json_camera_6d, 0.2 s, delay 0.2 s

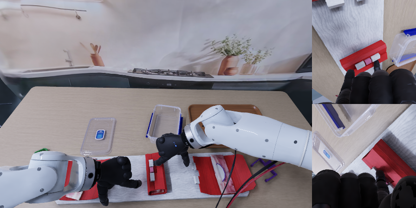R 54 195 662, 13 62 77, 99 -7 -11, 92, tips -44 -96 208, -35 -213 200, -10 -146 111, 0 -145 100, 18 -139 91. L -123 261 566, 1 79 61, 86 -32 40, 91, tips -26 87 210, -16 203 208, -2 137 116, 12 137 103, 26 136 94. Camera 698, 0 -69 -72
{"right": {"position": [0.054, 0.195, 0.662], "rotation": [0.018, -0.778, 0.628, 0.991, -0.068, -0.112], "gripper": 0.092, "thumb": [-0.044, -0.096, 0.208], "index": [-0.035, -0.213, 0.200], "middle": [-0.010, -0.146, 0.111], "ring": [0.000, -0.145, 0.100], "little": [0.018, -0.139, 0.091]}, "left": {"position": [-0.123, 0.261, 0.566], "rotation": [-0.513, -0.523, 0.681, 0.859, -0.320, 0.401], "gripper": 0.091, "thumb": [-0.026, 0.087, 0.210], "index": [-0.016, 0.203, 0.208], "middle": [-0.002, 0.137, 0.116], "ring": [0.012, 0.137, 0.103], "little": [0.026, 0.136, 0.094]}}

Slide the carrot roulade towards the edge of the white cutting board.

{"right": {"position": [0.056, 0.197, 0.663], "rotation": [0.017, -0.777, 0.629, 0.990, -0.074, -0.118], "gripper": 0.094, "thumb": [-0.043, -0.096, 0.208], "index": [-0.035, -0.213, 0.200], "middle": [-0.010, -0.146, 0.111], "ring": [0.000, -0.145, 0.100], "little": [0.018, -0.139, 0.091]}, "left": {"position": [-0.109, 0.206, 0.609], "rotation": [-0.366, -0.655, 0.661, 0.928, -0.201, 0.314], "gripper": 0.094, "thumb": [-0.026, 0.087, 0.210], "index": [-0.016, 0.203, 0.208], "middle": [-0.002, 0.137, 0.116], "ring": [0.012, 0.137, 0.103], "little": [0.026, 0.136, 0.094]}}
